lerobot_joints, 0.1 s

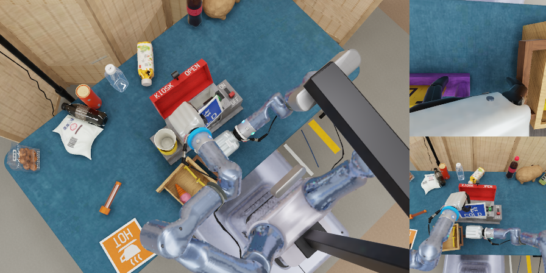R joints 70 -90 -2 -71 -122 44 10, 309 11 37, 0 7 -100, -3 100 7, 96, tips 0 47 131, 0 158 137, -11 89 83, -29 88 79, -49 93 78. L joints -91 -54 -41 -115 -53 69 55, 426 11 308, -2 -60 -80, 99 7 -8, 3, tips 7 80 130, 10 109 135, 16 85 84, 33 86 78, 51 92 73. Camera 204 194 1292, 16 -15 -98, -66 -75 1
{"right_j1.pos": 69.9, "right_j2.pos": -89.6, "right_j3.pos": -1.6, "right_j4.pos": -70.8, "right_j5.pos": -121.5, "right_j6.pos": 43.9, "right_j7.pos": 10.3, "right_grip.pos": 92, "right_thumb_x.pos": 0.4, "right_thumb_y.pos": 46.9, "right_thumb_z.pos": 130.8, "right_index_x.pos": 0.4, "right_index_y.pos": 158.1, "right_index_z.pos": 136.9, "right_middle_x.pos": -11.3, "right_middle_y.pos": 89.3, "right_middle_z.pos": 82.7, "right_ring_x.pos": -29.5, "right_ring_y.pos": 88.4, "right_ring_z.pos": 79.5, "right_little_x.pos": -48.8, "right_little_y.pos": 93.4, "right_little_z.pos": 78.2, "left_j1.pos": -91.2, "left_j2.pos": -54.2, "left_j3.pos": -41.3, "left_j4.pos": -114.8, "left_j5.pos": -53.1, "left_j6.pos": 69.1, "left_j7.pos": 54.5, "left_grip.pos": 3, "left_thumb_x.pos": 7.2, "left_thumb_y.pos": 79.8, "left_thumb_z.pos": 129.9, "left_index_x.pos": 9.7, "left_index_y.pos": 109.1, "left_index_z.pos": 135.1, "left_middle_x.pos": 15.6, "left_middle_y.pos": 85.2, "left_middle_z.pos": 84.1, "left_ring_x.pos": 32.9, "left_ring_y.pos": 86.3, "left_ring_z.pos": 77.6, "left_little_x.pos": 51.3, "left_little_y.pos": 92.5, "left_little_z.pos": 73.4}

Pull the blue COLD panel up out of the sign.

{"right_j1.pos": 69.9, "right_j2.pos": -89.6, "right_j3.pos": -1.6, "right_j4.pos": -70.8, "right_j5.pos": -121.5, "right_j6.pos": 43.9, "right_j7.pos": 10.3, "right_grip.pos": 97, "right_thumb_x.pos": 0.4, "right_thumb_y.pos": 46.9, "right_thumb_z.pos": 130.8, "right_index_x.pos": 0.4, "right_index_y.pos": 158.1, "right_index_z.pos": 136.9, "right_middle_x.pos": -11.3, "right_middle_y.pos": 89.3, "right_middle_z.pos": 82.7, "right_ring_x.pos": -29.5, "right_ring_y.pos": 88.4, "right_ring_z.pos": 79.6, "right_little_x.pos": -48.8, "right_little_y.pos": 93.4, "right_little_z.pos": 78.2, "left_j1.pos": -83.7, "left_j2.pos": -48.6, "left_j3.pos": -44.0, "left_j4.pos": -115.4, "left_j5.pos": -61.0, "left_j6.pos": 63.7, "left_j7.pos": 55.4, "left_grip.pos": 0, "left_thumb_x.pos": 7.3, "left_thumb_y.pos": 79.1, "left_thumb_z.pos": 130.2, "left_index_x.pos": 9.8, "left_index_y.pos": 109.5, "left_index_z.pos": 135.4, "left_middle_x.pos": 15.6, "left_middle_y.pos": 85.2, "left_middle_z.pos": 84.1, "left_ring_x.pos": 33.0, "left_ring_y.pos": 86.2, "left_ring_z.pos": 77.7, "left_little_x.pos": 51.2, "left_little_y.pos": 92.5, "left_little_z.pos": 73.3}
